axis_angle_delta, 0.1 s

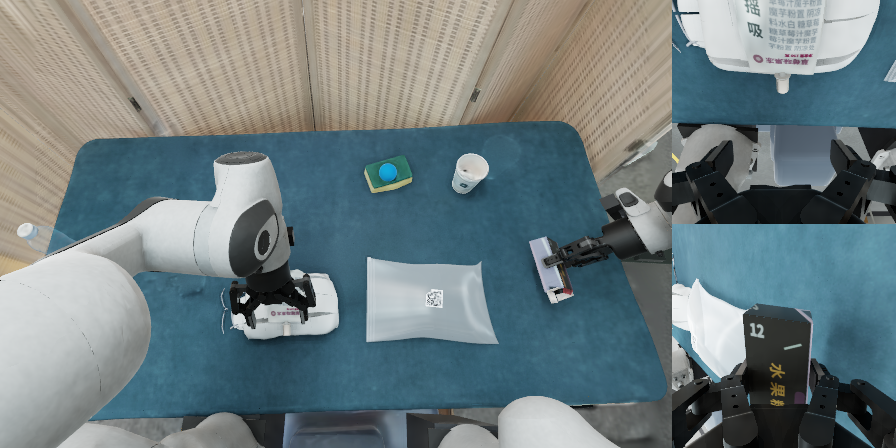R 394 -440 84, -19 69 -69, 9 -69 -72, 49. L 236 132 162, -53 -8 -85, 13 -99 1, 85. Camera 126 7 872, 40 3 -92, 4 -100 -2

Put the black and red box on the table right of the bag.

right position: -0.4 -1.7 -3.2; rotation: -0.99 -0.12 0.00 4.7; gripper: 4.9
left position: 0.0 0.0 0.0; rotation: -0.32 -0.10 -0.94 0.1; gripper: 8.5
